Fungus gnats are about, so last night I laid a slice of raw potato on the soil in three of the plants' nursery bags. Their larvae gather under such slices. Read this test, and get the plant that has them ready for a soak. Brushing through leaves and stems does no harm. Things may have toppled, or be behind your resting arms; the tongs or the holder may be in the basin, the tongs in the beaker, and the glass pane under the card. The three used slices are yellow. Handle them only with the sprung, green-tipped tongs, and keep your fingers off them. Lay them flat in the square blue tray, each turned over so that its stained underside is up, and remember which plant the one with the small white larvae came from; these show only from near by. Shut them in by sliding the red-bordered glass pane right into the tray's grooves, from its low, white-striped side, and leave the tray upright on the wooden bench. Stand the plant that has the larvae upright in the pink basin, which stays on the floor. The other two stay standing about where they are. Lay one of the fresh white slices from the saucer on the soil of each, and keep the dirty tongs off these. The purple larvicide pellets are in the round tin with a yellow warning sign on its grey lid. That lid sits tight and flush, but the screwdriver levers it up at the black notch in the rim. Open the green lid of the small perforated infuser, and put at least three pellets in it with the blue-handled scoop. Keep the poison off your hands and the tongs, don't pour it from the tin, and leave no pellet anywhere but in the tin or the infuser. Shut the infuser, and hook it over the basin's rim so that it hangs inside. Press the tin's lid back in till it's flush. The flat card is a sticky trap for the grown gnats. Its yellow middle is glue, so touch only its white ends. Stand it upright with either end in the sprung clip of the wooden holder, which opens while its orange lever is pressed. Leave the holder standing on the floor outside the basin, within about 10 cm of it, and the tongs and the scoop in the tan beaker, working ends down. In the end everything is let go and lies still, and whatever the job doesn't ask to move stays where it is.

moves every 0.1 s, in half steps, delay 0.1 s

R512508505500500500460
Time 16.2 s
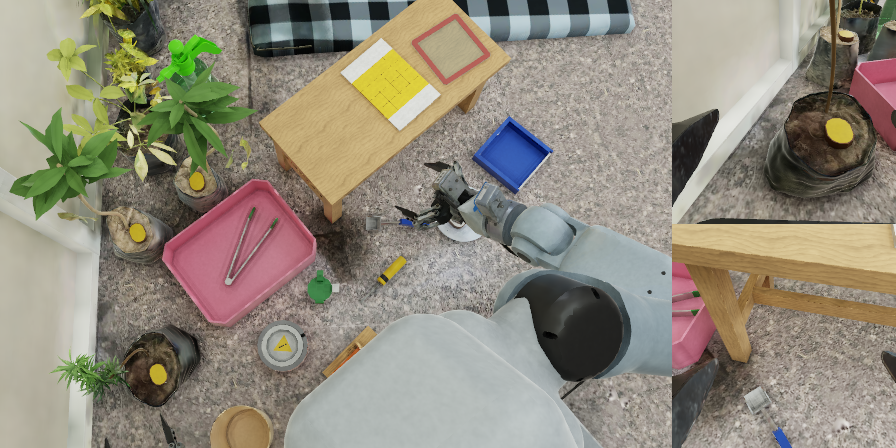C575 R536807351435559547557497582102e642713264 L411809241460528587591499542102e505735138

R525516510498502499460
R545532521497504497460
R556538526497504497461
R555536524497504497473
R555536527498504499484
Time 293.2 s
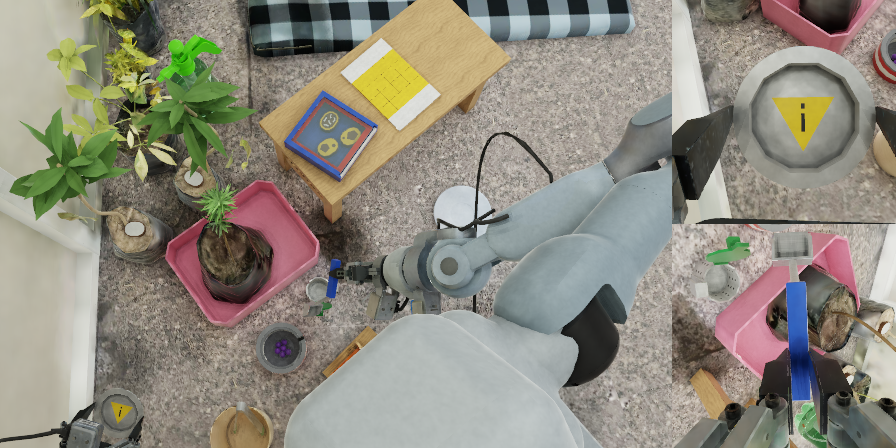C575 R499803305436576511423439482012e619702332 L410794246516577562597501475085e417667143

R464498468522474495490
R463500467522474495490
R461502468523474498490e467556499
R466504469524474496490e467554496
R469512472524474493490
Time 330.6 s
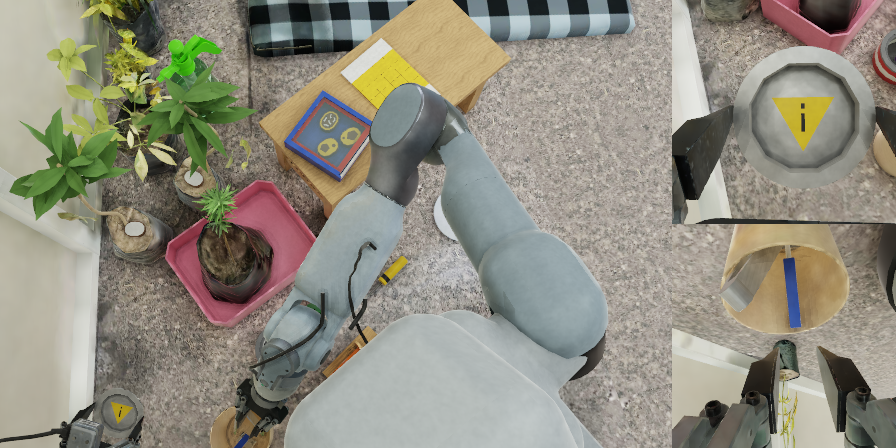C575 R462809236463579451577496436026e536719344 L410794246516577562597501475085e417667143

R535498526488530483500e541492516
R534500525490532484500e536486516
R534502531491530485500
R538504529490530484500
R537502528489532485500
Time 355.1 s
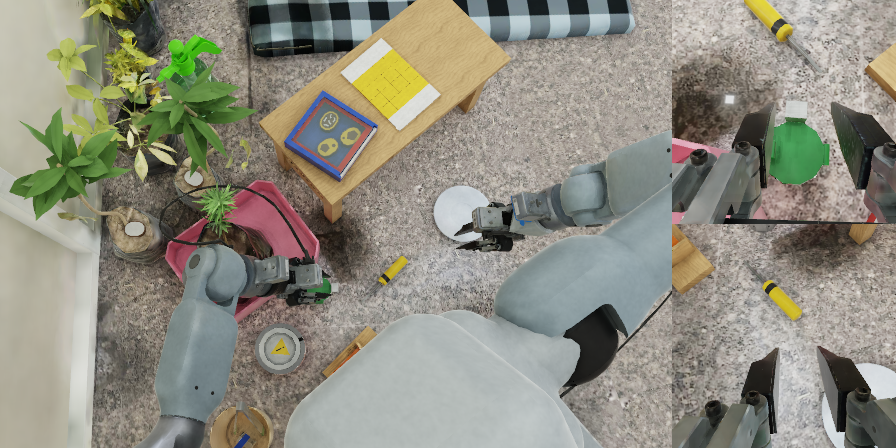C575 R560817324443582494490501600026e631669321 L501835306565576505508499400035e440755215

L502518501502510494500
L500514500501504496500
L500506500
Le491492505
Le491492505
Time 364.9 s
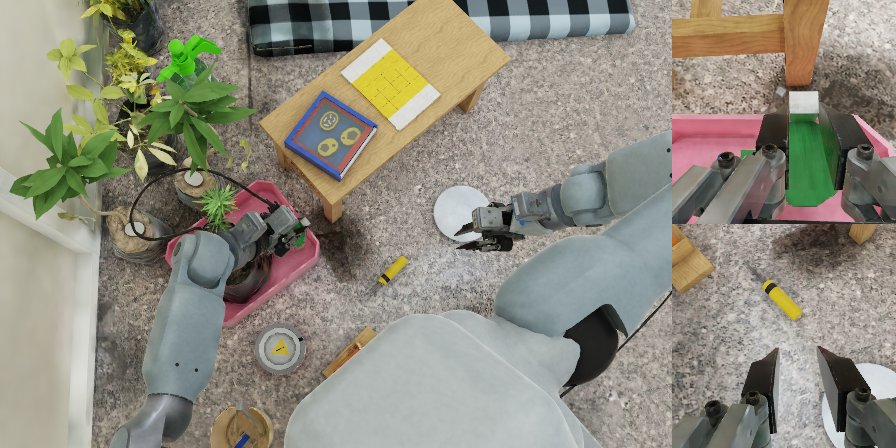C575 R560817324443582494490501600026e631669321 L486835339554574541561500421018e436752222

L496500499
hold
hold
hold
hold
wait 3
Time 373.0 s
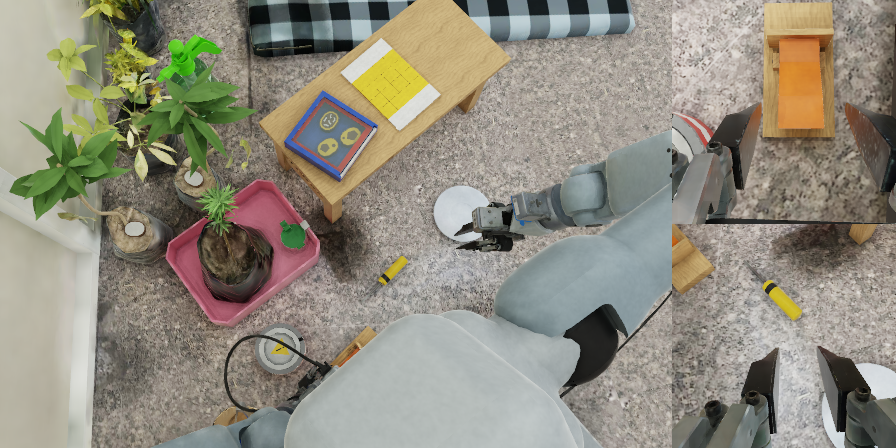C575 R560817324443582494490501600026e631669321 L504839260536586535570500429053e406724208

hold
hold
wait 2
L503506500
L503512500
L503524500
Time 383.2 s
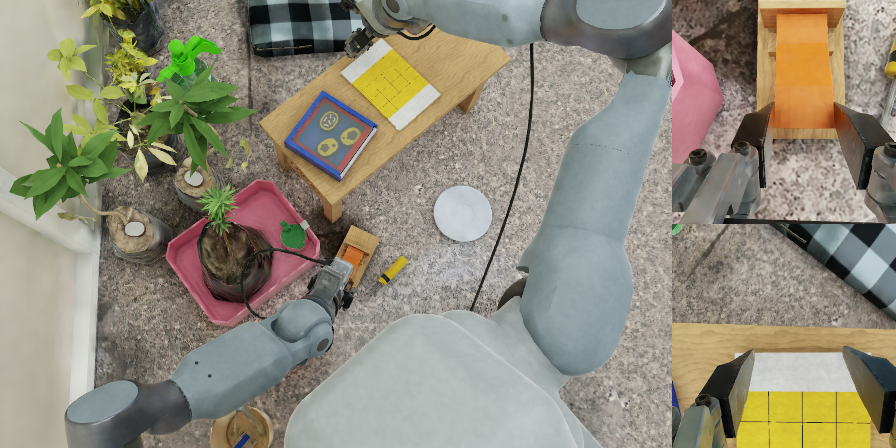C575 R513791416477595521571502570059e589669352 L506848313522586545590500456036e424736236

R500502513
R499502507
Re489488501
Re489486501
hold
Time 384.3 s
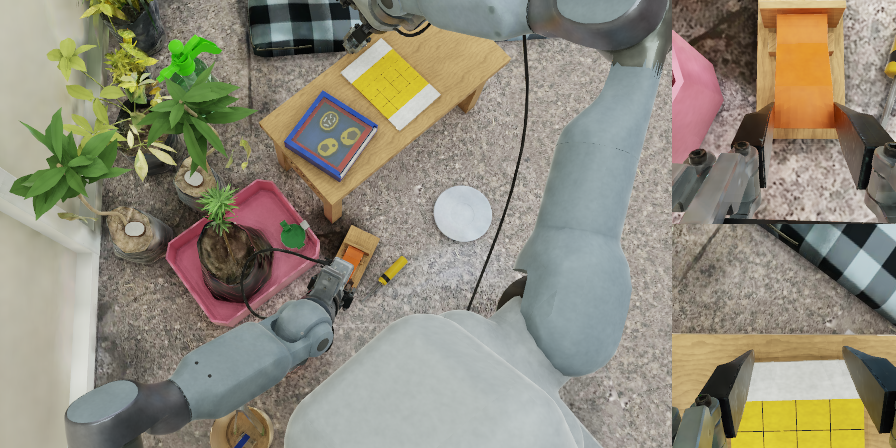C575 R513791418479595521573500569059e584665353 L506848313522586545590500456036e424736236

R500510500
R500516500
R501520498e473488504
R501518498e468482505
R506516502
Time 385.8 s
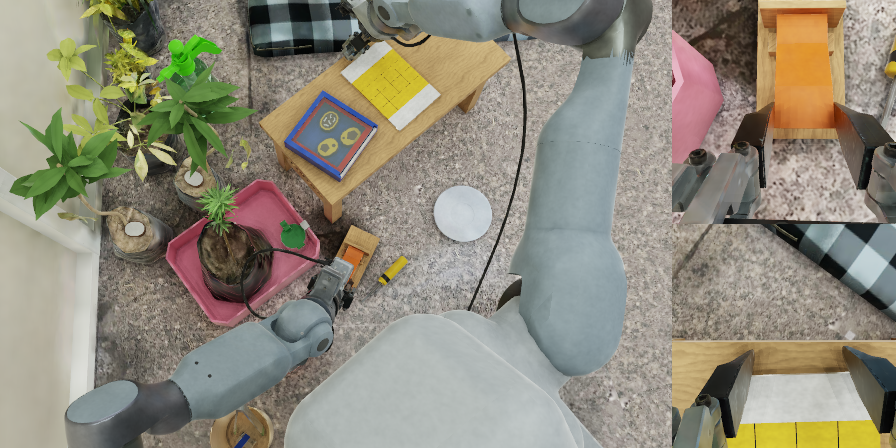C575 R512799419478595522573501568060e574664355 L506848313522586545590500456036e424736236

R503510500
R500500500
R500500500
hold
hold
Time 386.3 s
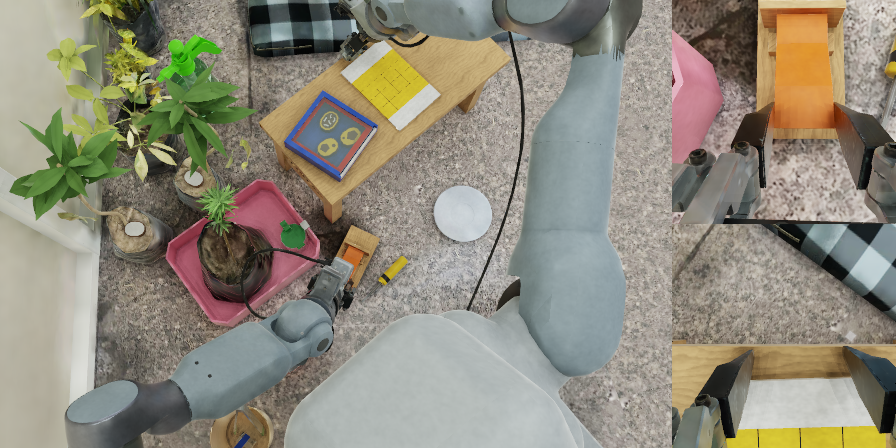C575 R511799419479595522573501568060e572663355 L506848313522586545590500456036e424736236

hold
hold
Re527518499
Re551536498
Re561548496
Re548540495
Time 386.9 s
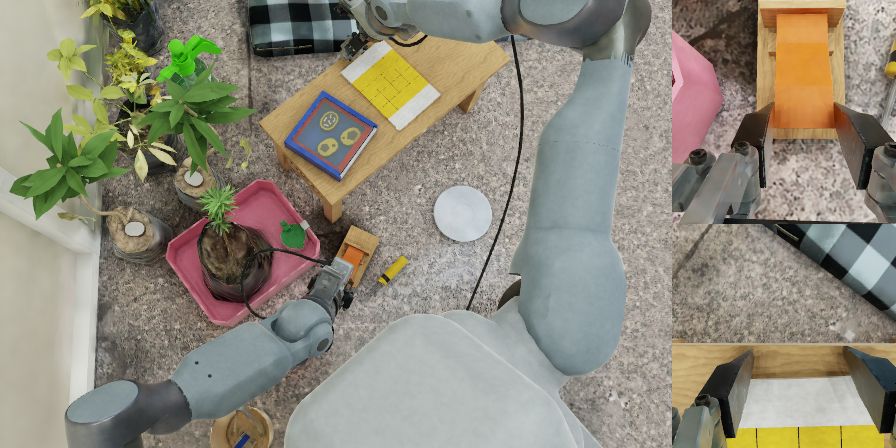C575 R512800419479595522573500569060e576667355 L506848313522586545590500456036e424736236

hold
R510502503
R519502505
R513502503
R506500502
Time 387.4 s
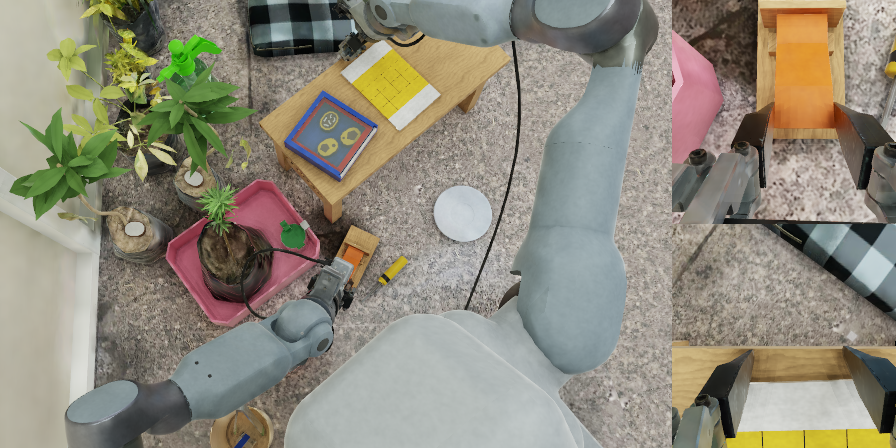C575 R511800419479595522573501568060e580670355 L506848313522586545590500456036e424736236

hold
hold
hold
hold
hold
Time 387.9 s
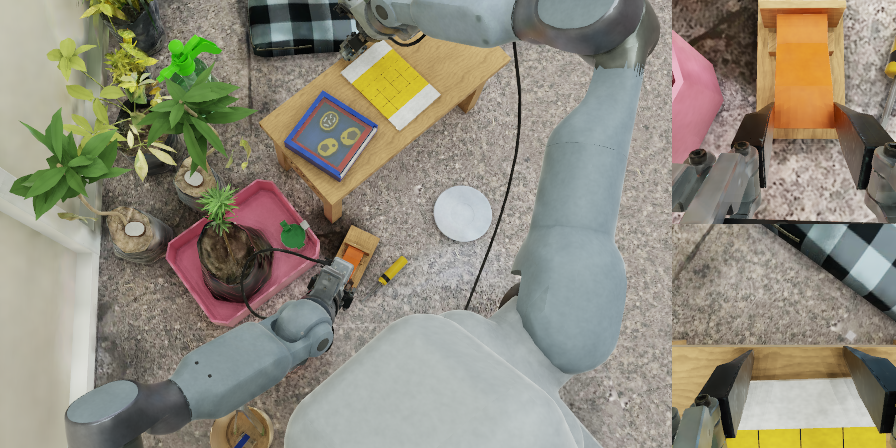C575 R511800419479595522573501568060e581671355 L506848313522586545590500456036e424736236

R505502497
R508502494
R513502485
R519504477e507478495
R525504469e511472493
R533504463
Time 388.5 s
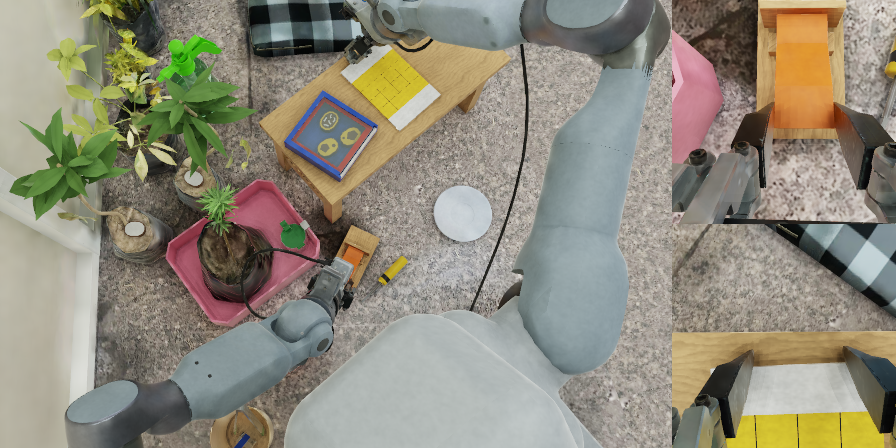C575 R514800417478595523573501568060e584669354 L506848313522586545590500456036e424736236

R533504460
R535504461
R532502461e525480489
R530502460e520478488
R524494468
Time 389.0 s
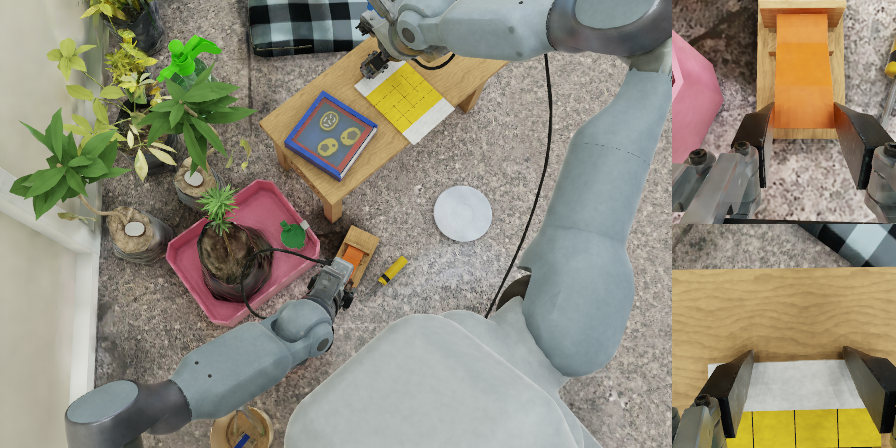C575 R522800408479595522573500568060e591665351 L506848313522586545590500456036e424736236

R515484479
R508462491503504503500
R505448494505510504500e532470480
R512450482509520508500e551478469
R523458475514526511500
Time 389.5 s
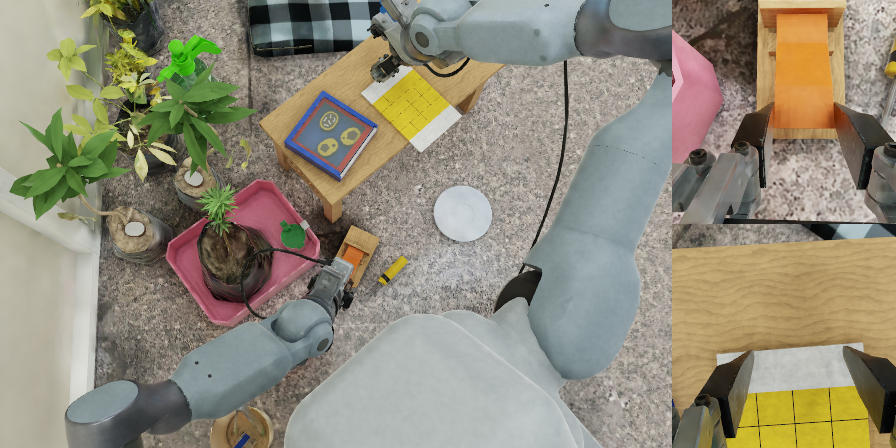C575 R526792406479594526577499564060e599662346 L506848313522586545590500456036e424736236

R526472462513526516500
R521474462514526517500
R517474467516526518500
R515478466518524520500
R514480467516522521500
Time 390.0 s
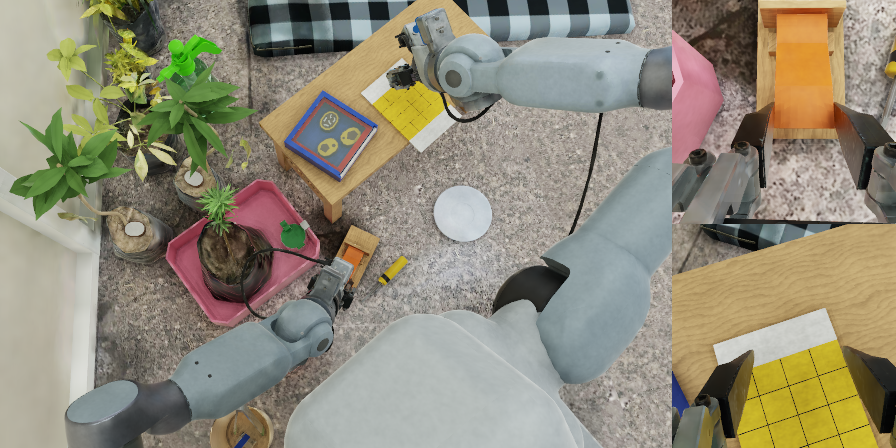C575 R534785400477586546590502543060e621672332 L506848313522586545590500456036e424736236

R511480468517522524500
R509478474518524525500
R510476475520524527500
R513482472520522527500e531566406
R517488470518520525500
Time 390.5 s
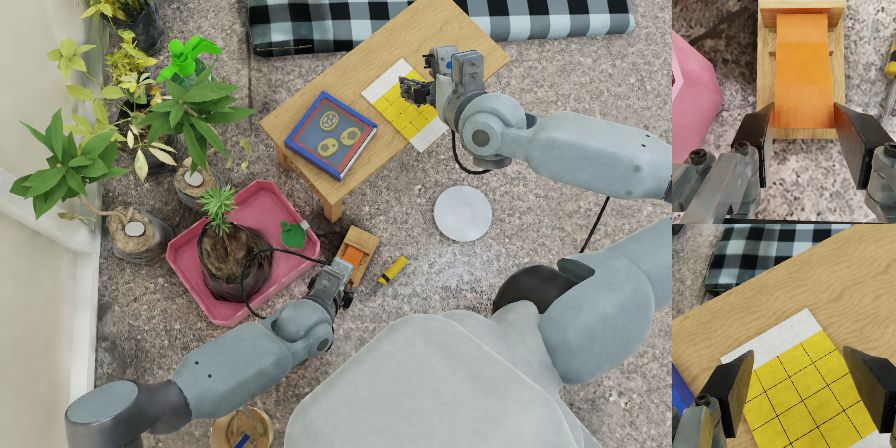C575 R539780395472571565596514525060e637699307 L506848313522586545590500456036e424736236

R516490471518520525500
R517492473518520528500
R516496471516518528500
R517498473514516527500
R515496476517516527500
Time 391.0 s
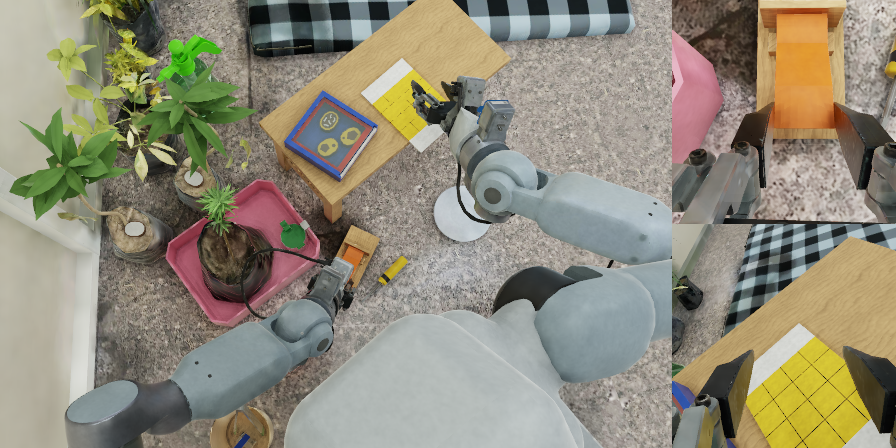C575 R544776390471551581593534512060e641711286 L506848313522586545590500456036e424736236

R516500474516516528500
R516504474514514527500
R518504478514514527500
R518506478513514529500
R518506478511514530500
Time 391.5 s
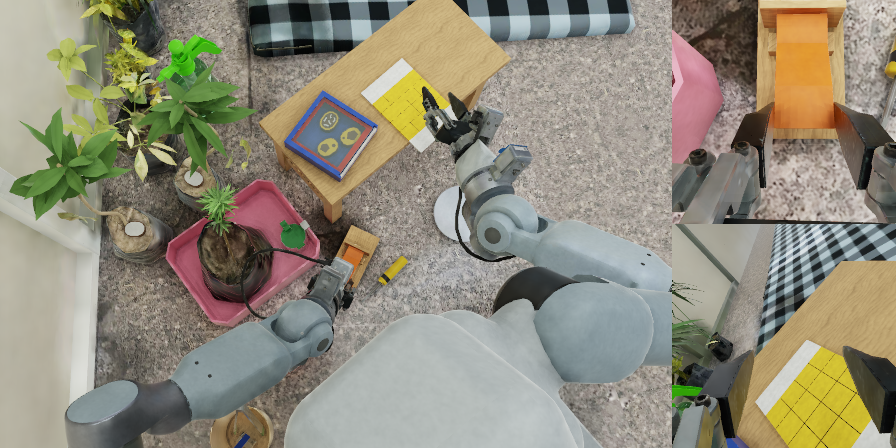C575 R548774384472530591583555507060e639719268 L506848313522586545590500456036e424736236

R517506480511514530500e456554402
R518510478510514532500e444560392
R519512480509514533500
R520510482507512532500
R515516481503510531500e441536423
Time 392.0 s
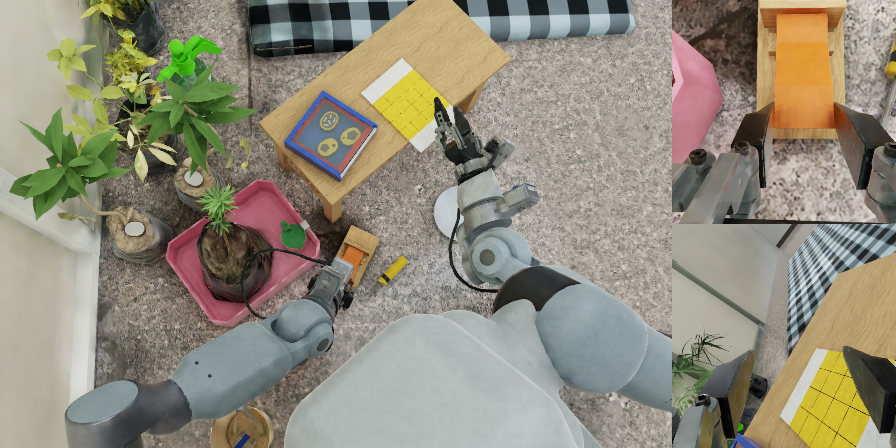C575 R552775378477512597562578505060e627731246 L506848313522586545590500456036e424736236

R515520479502510533500e434536420
R518524481499512533500
R514526483497510532500
R507532482495508532500
R504540480495506532500
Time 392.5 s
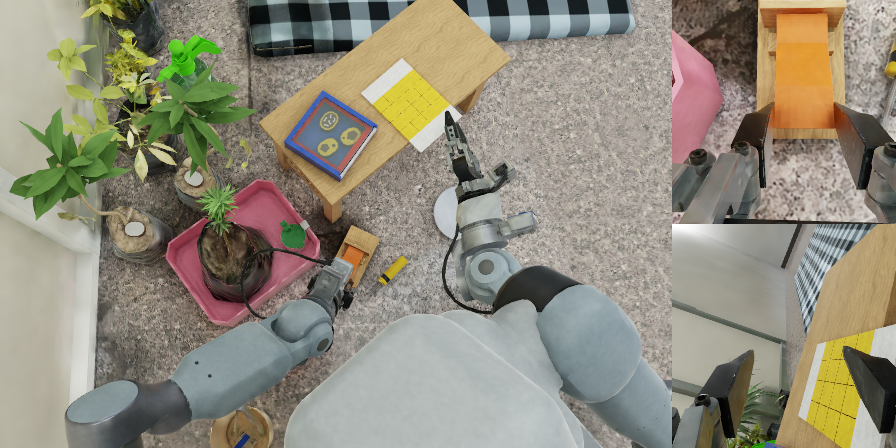C575 R555780373482507598540591501060e617736234 L506848313522586545590500456036e424736236

R501548480496506533500
R500552482496508533500e482518503
R499538489498506522500e503510518
R491530492500500516500
R491530495502500517500
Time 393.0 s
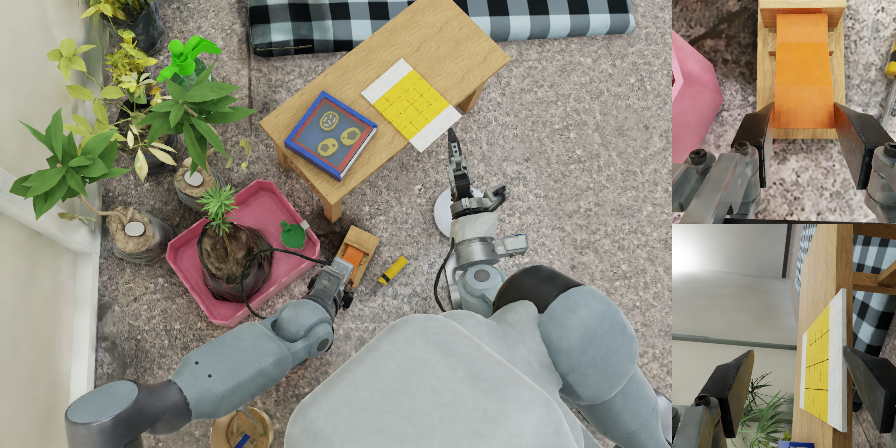C575 R555790369485505599515599497060e612740232 L506848313522586545590500456036e424736236

R494532495503502515500
R495528496503502513500e499514523
R497520497501502508500e513506529
R493516499501500506500
R490514500501500506500
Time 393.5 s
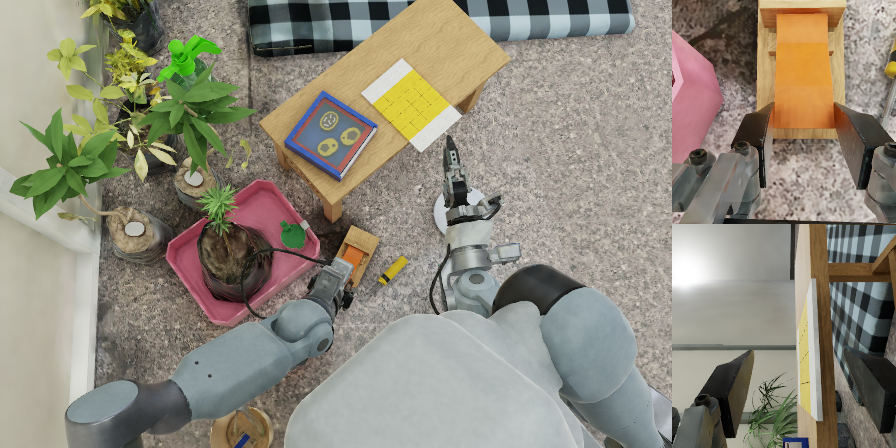C575 R555795368486502599505600499060e611743235 L506848313522586545590500456036e424736236

R493516499502500507500
R496516499502502507500e499510517
R497516500e503508521
R493506502
R496502502
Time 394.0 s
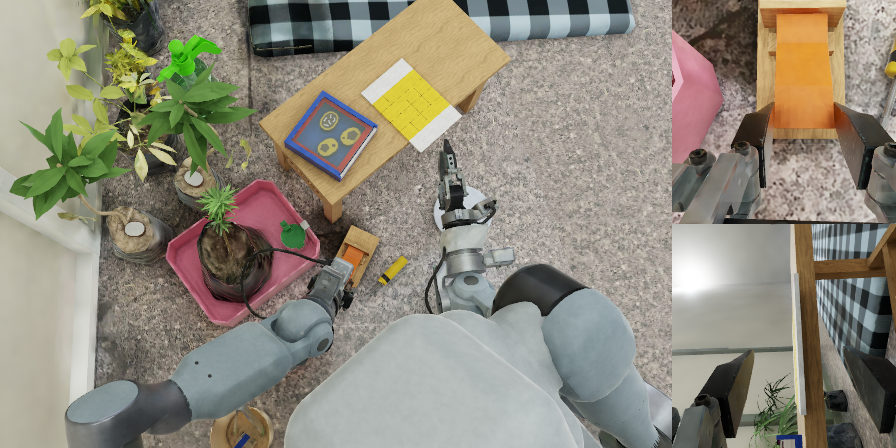C575 R554798368487500599501600500060e610744237 L506848313522586545590500456036e424736236

hold
hold
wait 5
R499500504502500501470
R497500510500500503470
R493500521500500503478
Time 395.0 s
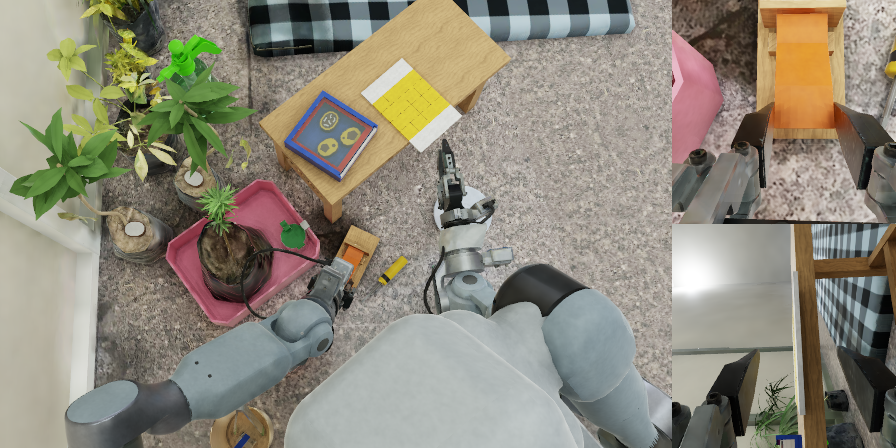C575 R553799368487500599500600500044e609745238 L506848313522586545590500456036e424736236

R494498526502500501494
R497498523
R499500520e506504521
R500500518e508502519
R496500517
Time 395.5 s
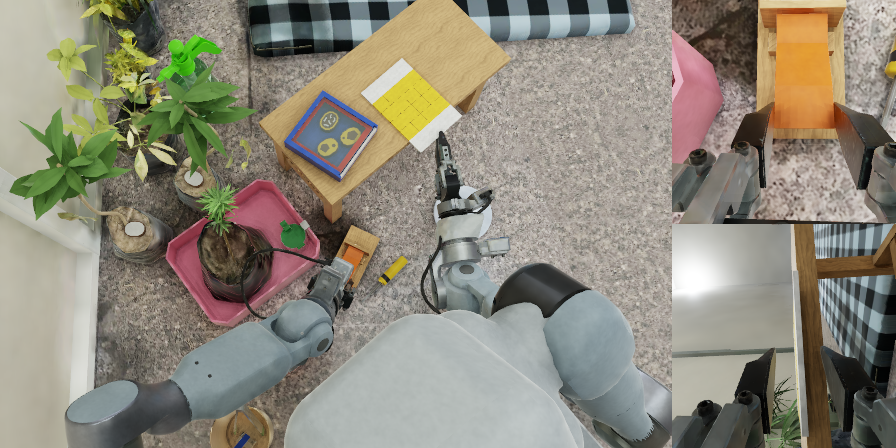C575 R552798374487499599499600501031e609747242 L506848313522586545590500456036e424736236

R496502515
R498502512
R500500510
R500500513
R500500510
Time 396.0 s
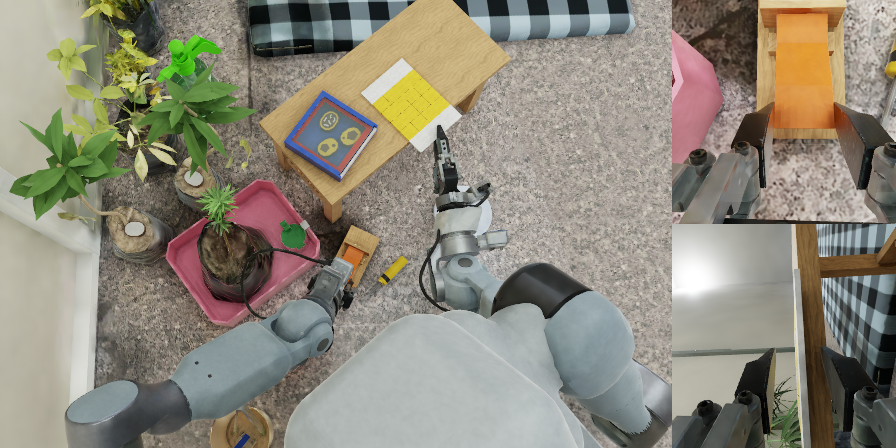C575 R551799377487499599499600501031e609748245 L506848313522586545590500456036e424736236

R502500504
hold
hold
hold
R502500501500500500469 L500504497
R502500501500500500469 L498508496
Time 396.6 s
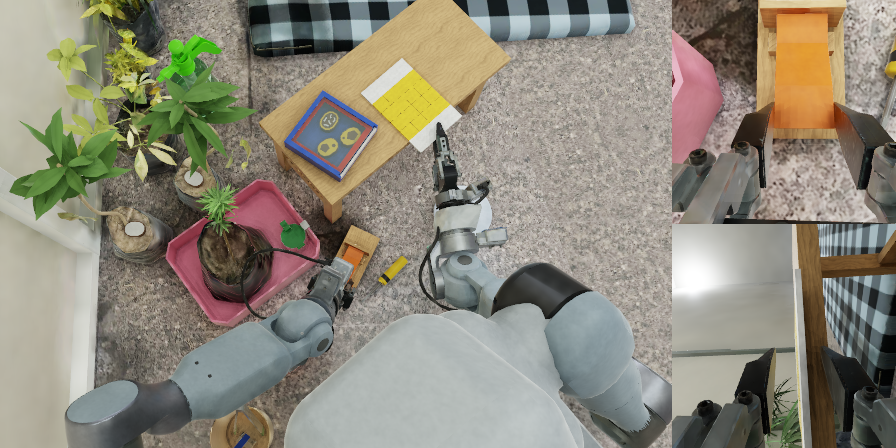C575 R551798377487499599499600501026e609749245 L506848313522586545590500456036e424736236

R500500500500500500480 L496514492
L495520488
L494526485
L493528484
R502494501 L493528484
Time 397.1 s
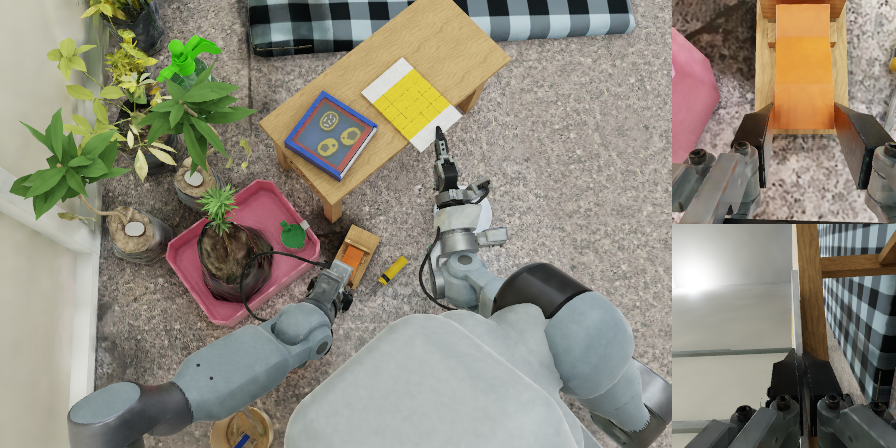C575 R551798378487499599499600501004e610748245 L505851312523586546590500456036e425737235

R504486501498498499497 L494530485
R515466507496496492497 L495526488
R525450510494496485497 L495520488e506512487
R533436514493494476497 L495514491e504512485
R537432512492492472497e562438497 L498510490
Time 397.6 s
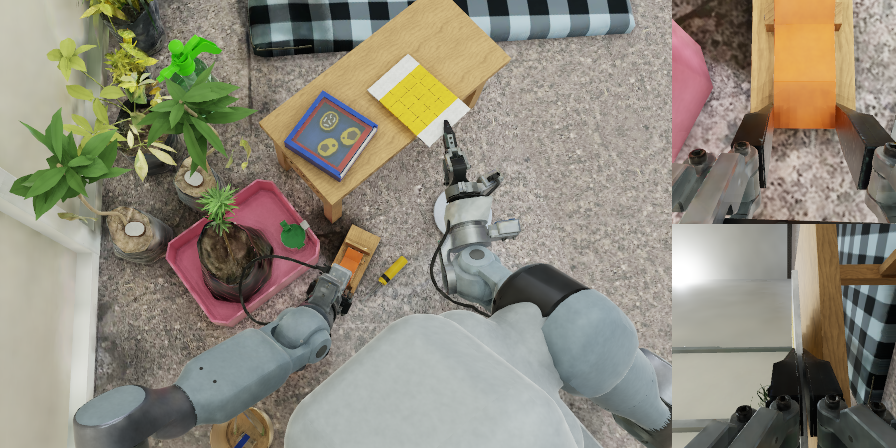C575 R555793379485505599507600496004e617743246 L505855311523586546589500455036e426739234

R526448509495494481497e534460484 L496508492
R528450507495494481497 L496506492
R534450510490490474497 L496506492
R538436511490488468497 L496506492
R531438507490488468497e551422504 L496506492
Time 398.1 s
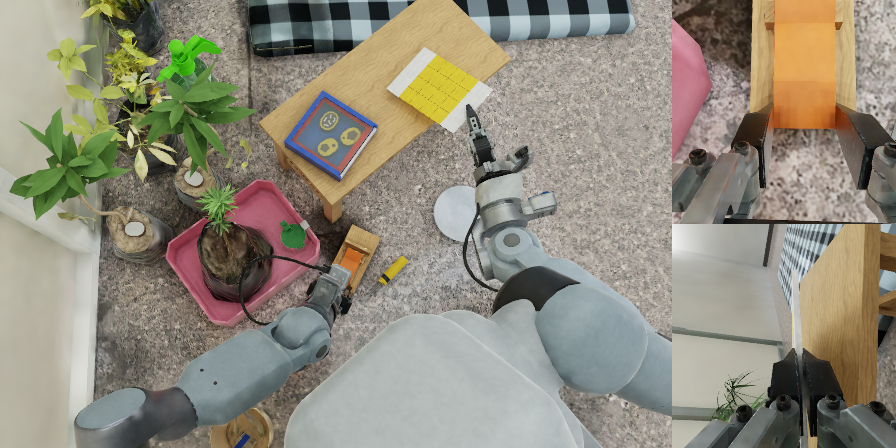C575 R564782382481518597530595489004e630727248 L505855311523586546589500455036e426740233

R526444503490486468497e539426496 L496506492
R529446503491486470497 L496506492
R524450502491484470497 L496506492
R521454499490482471497 L496506492
R518458497490482471497 L496506492
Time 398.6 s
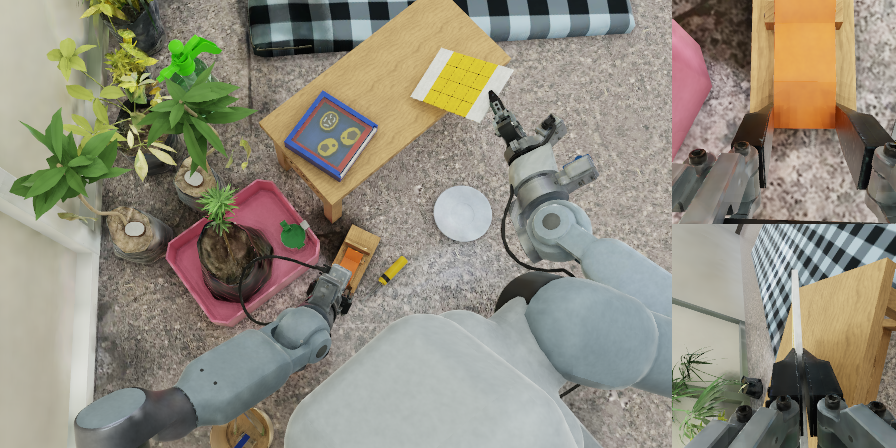C575 R572770383476533591556582485004e642707251 L505855311523586546589500455036e426740233

R518462497490482471497 L496506492
R512466492490480471497 L496506492e502506488
R512468492492480472497 L496506492e502506488
R506472489492480472497 L496506492
R505476488493478474497 L496506492
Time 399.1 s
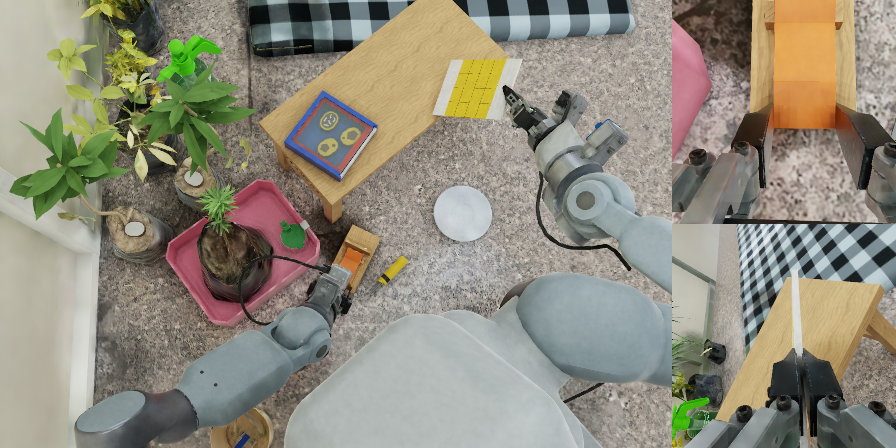C575 R576763381472550582578562490004e647686254 L505855311523586546589500455036e426740232

R499478486492476475497 L496506492
R500484484492476475497 L496506492
R494486482495476475497 L496506492
R492490478495476475497 L496506492
R488496474495474478497 L496506492
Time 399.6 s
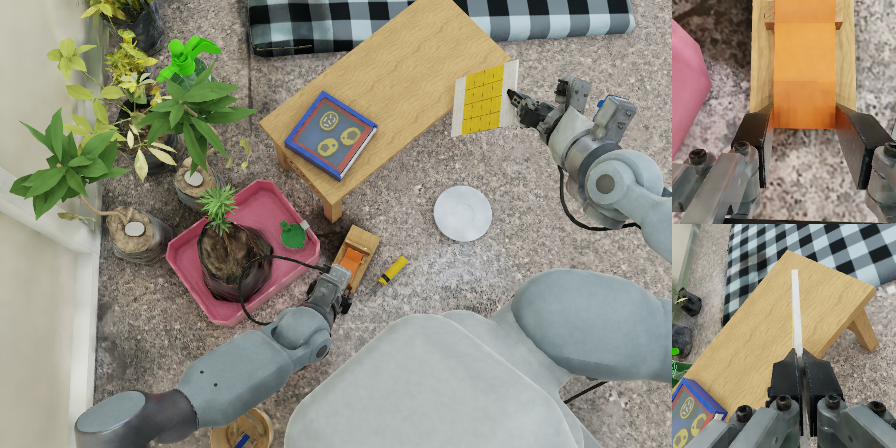C575 R576760377468561572589545502004e647674255 L505855311523586546589500455036e426741232

R485498474495472478497 L496506492
R480504471494472479497 L496506492
R476504470495472481497 L496506492
R471510466495472481497 L496506492
R468514463495470481497 L496506492
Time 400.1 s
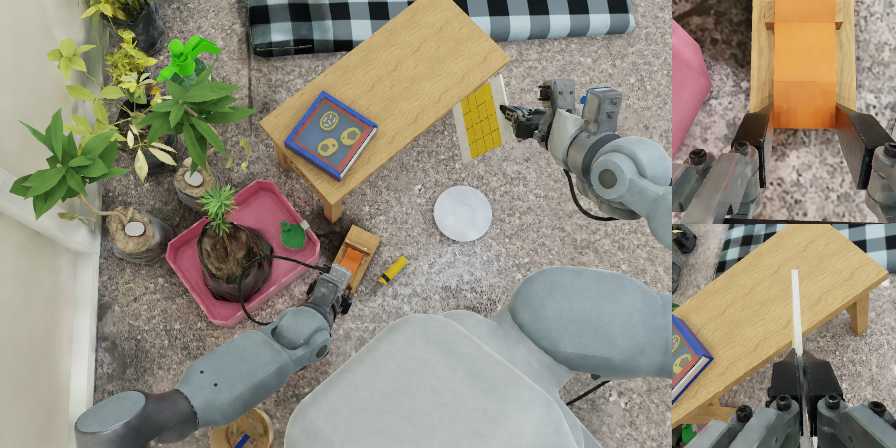C575 R571761369464572560593526524004e647666259 L505855311523586546589500455036e426741232

R463518460495470481497 L496506492
R465520458497470482497 L496506492
R457524454496470483497 L496506492
R456528453496470483497 L496506492
R453532451497468485497 L496506492
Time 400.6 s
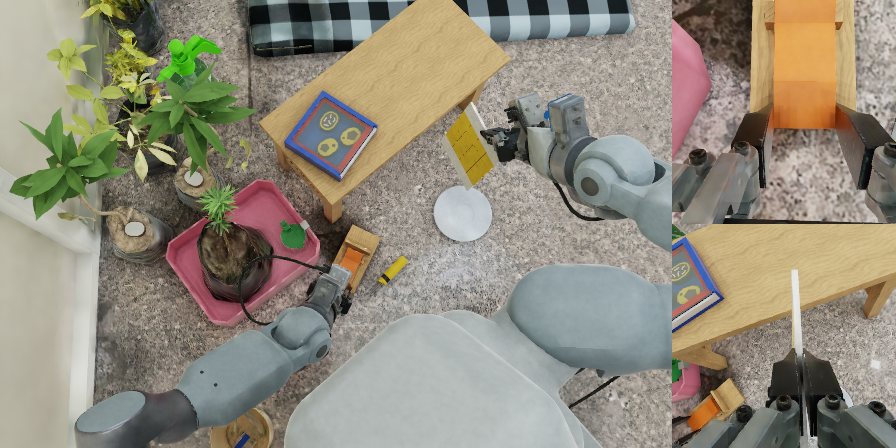C575 R562767359462580548587512548004e647662267 L505855311523586546589500455036e426741232

R452534448496468486497 L496506492
R468524463496482492497 L496506492
R467522465498482493497 L496506492
R459530459498478490497e494494560 L496506492
R460530457496480492497e493494562 L496506492
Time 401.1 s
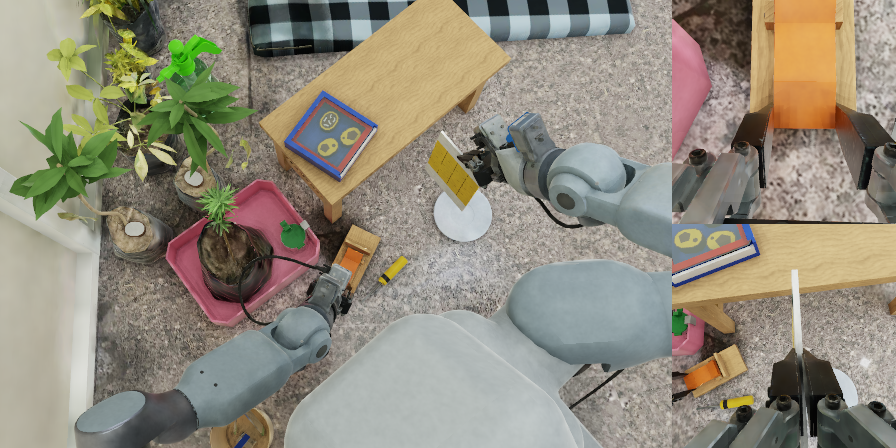C575 R554773351462584540578506563004e646662277 L505855311523586546589500455036e426741232

R460530457496480492497 L496506492
R457536457496478492497 L496506492
R451538449496476492497 L496506492
R453540451496478492497 L496506492
R451540449495478493497 L496506492
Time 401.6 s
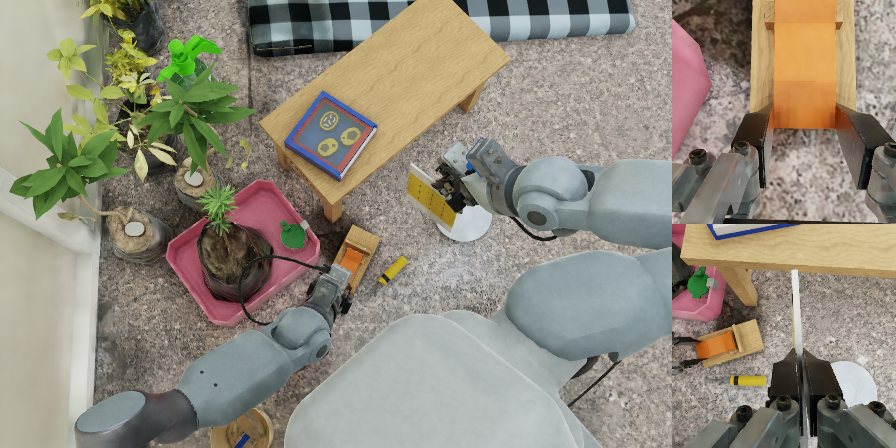C575 R542782340462588530564501577004e643665295 L505855311523586546589500455036e426741232

R451540449497478495497 L496506492
R471526466498486496497 L496506492
R471528466497488497497 L496506492
R462536464498486496497 L496506492
R453544453497484495497 L496506492
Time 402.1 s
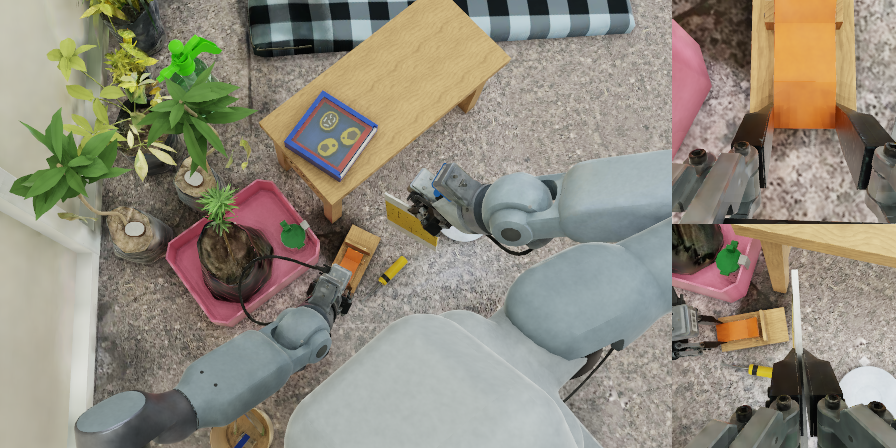C575 R534789331462589524554501584004e638671310 L505855311523586546589500455036e426741232

R473528470497490497497 L496506492
R481528476497492497497 L496506492
R481534482500494497497 L496506492
R476536475498494499497 L496506492
R485530480 L496506492
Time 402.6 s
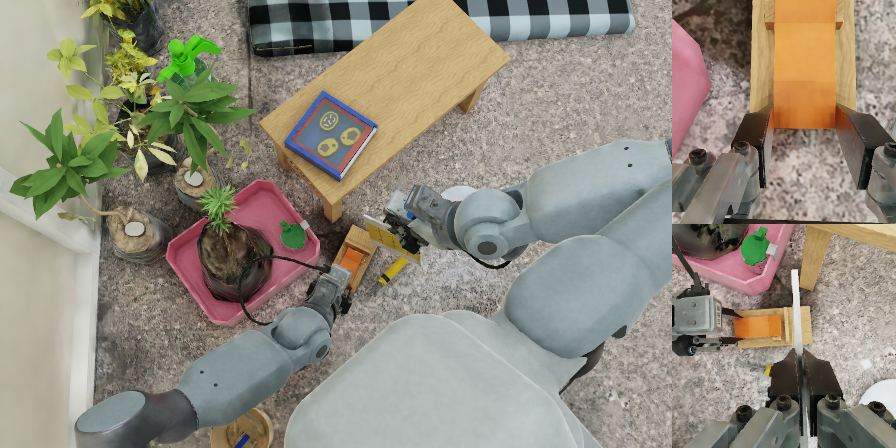C575 R525798324462590519546501589004e629679325 L505855311523586546589500455036e426741232

R493526486498496499497 L496506492
R496524492 L496506492
R498522496 L496506492
R498518496 L496506492
R500516497 L496506492
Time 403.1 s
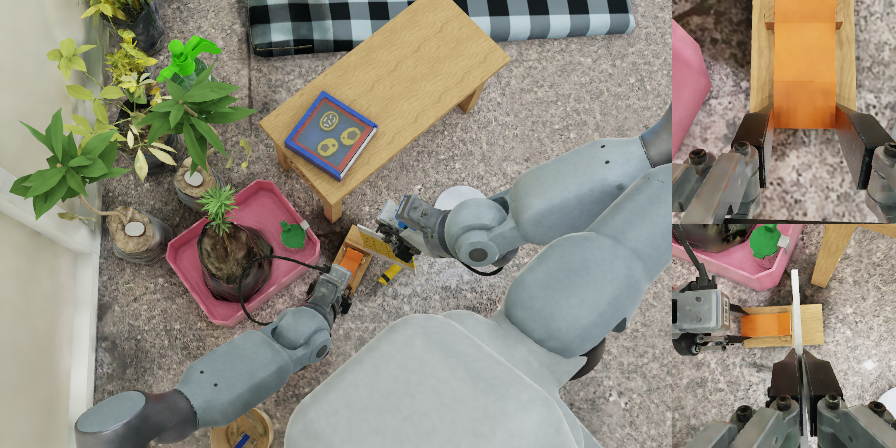C575 R523803323462591518545501590004e624683331 L505855311523586546589500455036e426741232

R500512497 L496506492
R501512498 L496506492
R501514498 L496506492
R501512498 L496506492
R501506498 L496506492
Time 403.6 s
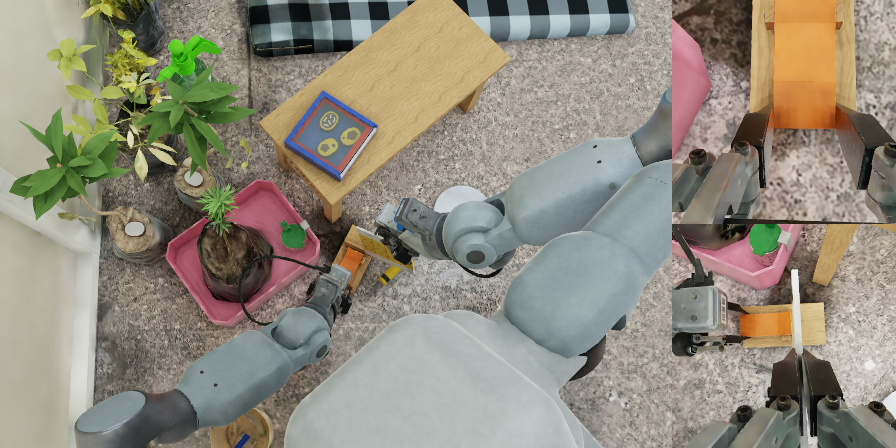C575 R523806322462591518545501590004e622684332 L505855311523586546589500455036e426741232

L496506492
L496506492
L496506492
L496506492
L496506492
L496506492
L496506492
R500510500 L496506492
R498520499 L496506492
R501526498 L496506492
R503526500 L496506492
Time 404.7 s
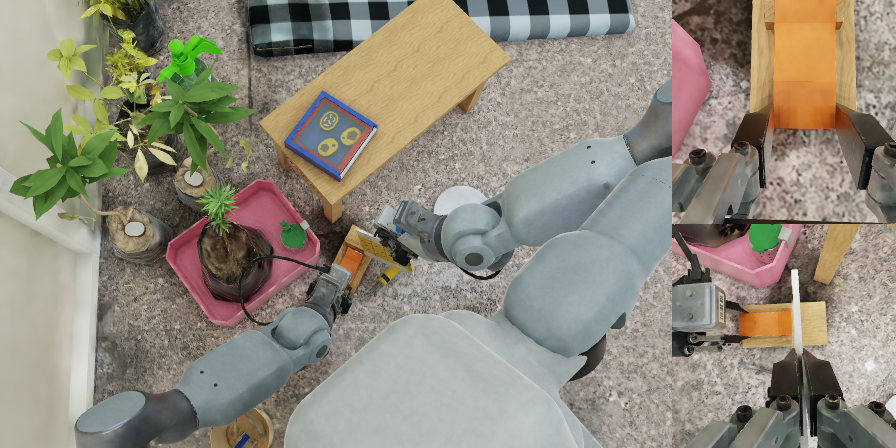C575 R523809322462591518544501590004e620686334 L505855311523586546589500455036e426741232

R503520503 L496506492
R501514506 L496506492
R499508507 L496506492
R498504509 L496506492
R492502509 L496506492
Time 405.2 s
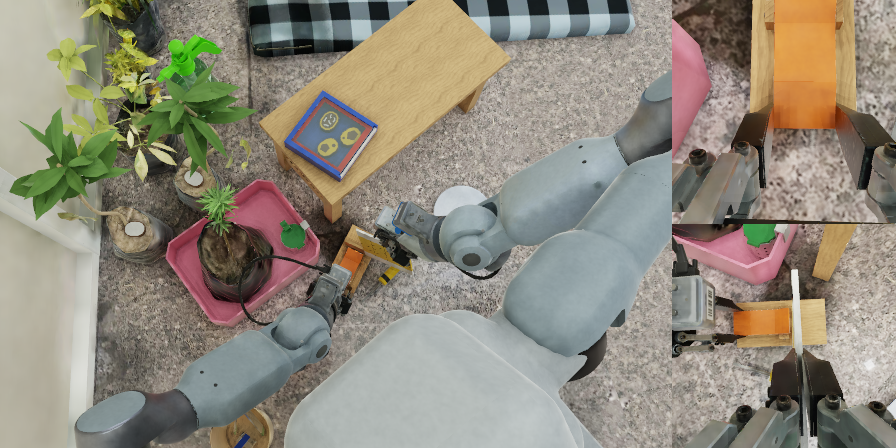C575 R523813323462591518544501590004e618688336 L505855311523586546589500455036e426741232

R487500510 L496506492
R479500513502502504497 L496506492
R474504515503502505497 L496506492
R473508514505500509497 L496506492
R473510514505500512497 L496506492
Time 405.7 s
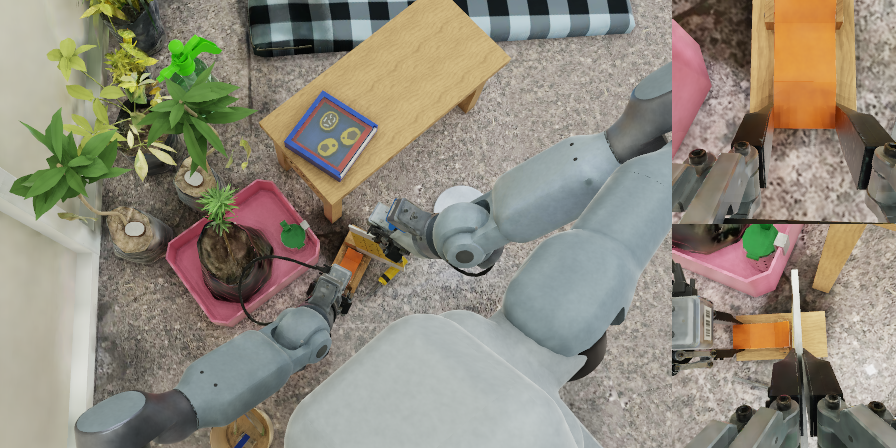C575 R518813326458589520545501589004e616690338 L505855311523586546589500455036e426741232

R479512513505500512497 L496506492
R483512512505500509497 L496506492
R486510507503500505497 L496506492
R488508505503500505497 L496506492
R488508505503500505497 L496506492
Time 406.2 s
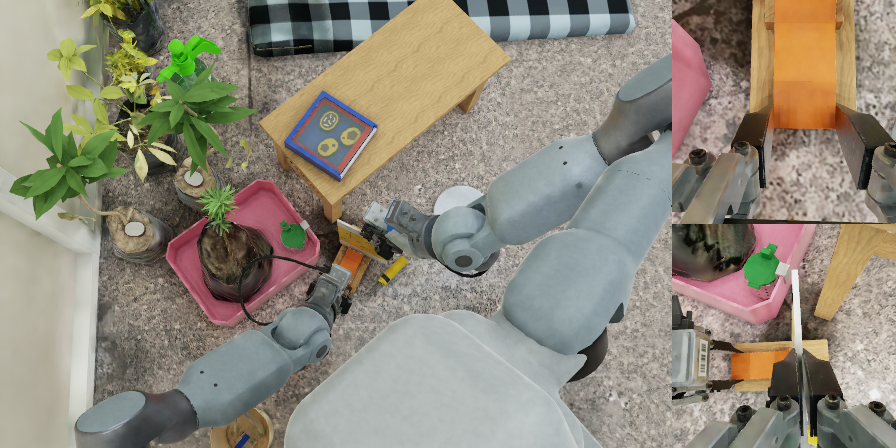C575 R513815329451584524545501589004e613693339 L505855311523586546589500455036e426741232

R492510504502500504497 L496506492
R495506503 L496506492
R499506502 L496506492
R498508499 L496506492
R498506499 L496506492
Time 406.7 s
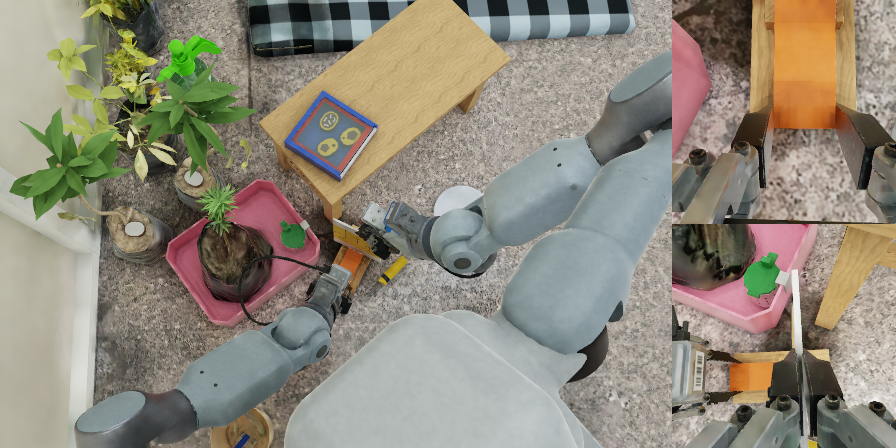C575 R511817329449583524545501589004e611694340 L505855311523586546589500455036e426741232

L496506492
L496506492
L496506492
L496506492
L496506492
L496506492
L496506492
L497500495
L500494497
L500488500
L500484503
